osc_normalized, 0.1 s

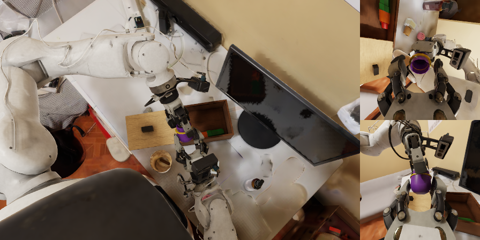R 329 142 217, 26 93 26, 95 -21 -21, 54. L 335 150 228, -6 -71 -71, 0 -71 71, 68. Camera 200 -2 1041, 17 22 -96, 79 -61 0

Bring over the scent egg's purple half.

[-0.005, 0.003, -0.004, 0.000, 0.000, 0.000, 0.78, 0.000, 0.000, 0.000, 0.000, 0.000, 0.000, -0.20]
